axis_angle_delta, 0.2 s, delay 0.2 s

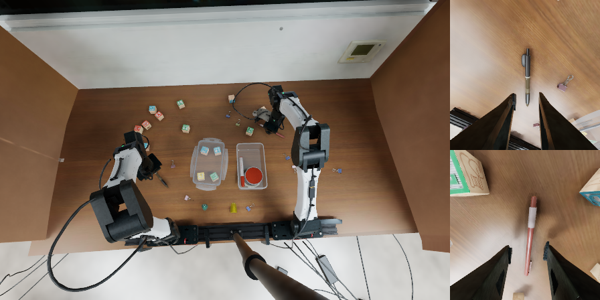R 463 -206 26, -1 1 -100, 83 -55 -1, 46. L 260 338 67, -1 4 -100, 66 -75 -4, 31. Camera 15 41 918, 36 -2 -93, -5 -100 0

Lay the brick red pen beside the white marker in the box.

right position: 0.8 0.3 -1.1; rotation: -0.54 -0.72 -0.45 0.8; gripper: 4.6
left position: -0.2 -0.3 -0.5; rotation: -0.88 -0.33 -0.35 2.4; gripper: 3.2
